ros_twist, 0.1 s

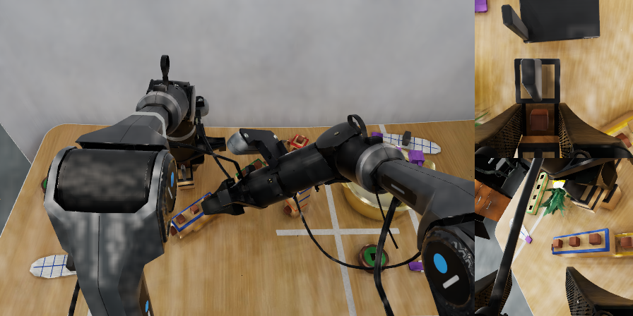R 253 74 134, 2 79 -61, 54 -52 -66, 50. L 383 152 62, 17 2 -98, 15 -99 0, 31. Camera -51 43 661, 60 0 -80, 0 -100 0

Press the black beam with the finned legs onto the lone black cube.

right_twist: {linear: {x: 0.000, y: 0.000, z: 0.000}, angular: {x: 0.00, y: 0.00, z: 0.00}}
right_gripper: {position: 0.051}
left_twist: {linear: {x: 0.000, y: 0.000, z: 0.000}, angular: {x: 0.00, y: 0.00, z: 0.00}}
left_gripper: {position: 0.018}
